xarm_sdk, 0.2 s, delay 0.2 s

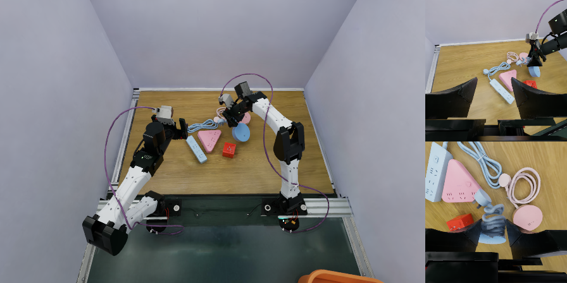R 436 -61 112, 22 49 -84, 88 -47 -5, 58. L 314 200 268, 95 -25 -21, -23 -97 10, 82. Camera -162 59 955, 49 -2 -87, -1 -100 1
right.set_servo_cartesian([435.6, -60.9, 111.6, -176.8, -32.5, 60.3])
right.set_gripper_position(599)
left.set_servo_cartesian([314.2, 200.0, 268.3, 153.3, -76.5, 12.4])
left.set_gripper_position(850)

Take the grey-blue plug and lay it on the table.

right.set_servo_cartesian([424.6, -47.8, 190.7, -178.3, -40.6, 65.3])
right.set_gripper_position(182)
left.set_servo_cartesian([314.3, 183.3, 287.1, 182.2, -77.9, -27.6])
left.set_gripper_position(839)
